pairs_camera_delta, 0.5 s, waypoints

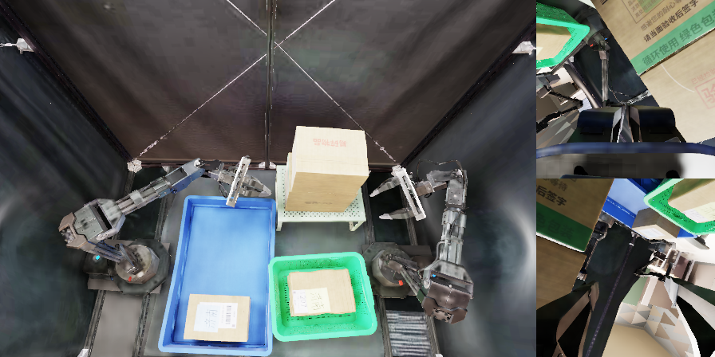R 330 80 848, -86 37 36, 41 91 2, 64. L -2 42 853, 94 32 8, 33 -93 -15, 0. Camera 1139, 2 -44 -90

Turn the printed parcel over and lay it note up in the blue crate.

R: position x=+7 y=-88 z=+5 rotation rx=-22.8 ry=-15.0 rz=+24.6 | L: position x=+5 y=-68 z=+5 rotation rx=-26.9 ry=+1.0 rz=-12.8
